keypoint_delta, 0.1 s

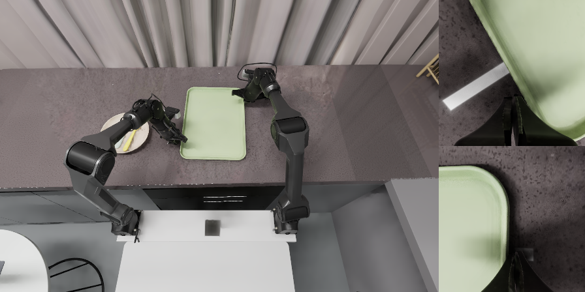R 127 814 687, -18 95 27, 98 18 2, 0. L -166 807 467, 24 97 1, 84 -20 -50, 0. Camera 829, 1 87 49, 100 -1 0

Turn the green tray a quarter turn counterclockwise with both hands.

R500494499498498505498499506 L500505500498500496498500496
